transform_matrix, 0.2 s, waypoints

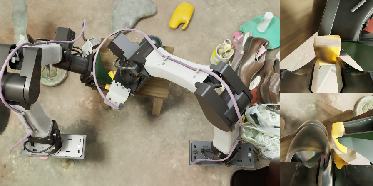R 226 66 354, -14 42 -90, 35 87 35, 13. L 218 111 338, -3 -86 -50, 9 -50 86, 30. Camera -115 -15 1292, 30 2 -95, 5 -100 0
right matrix: -0.927 0.346 -0.144 0.226 0.259 0.869 0.421 0.066 0.271 0.353 -0.896 0.354; gripper: 0.013
left matrix: 0.995 0.089 -0.035 0.218 0.015 -0.502 -0.865 0.111 -0.094 0.860 -0.501 0.338; gripper: 0.030

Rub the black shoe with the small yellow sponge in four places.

right matrix: -0.926 0.346 -0.151 0.225 0.259 0.873 0.414 0.066 0.275 0.344 -0.898 0.353; gripper: 0.000
left matrix: 0.999 0.011 0.030 0.236 0.032 -0.493 -0.869 0.090 0.005 0.870 -0.493 0.332; gripper: 0.018
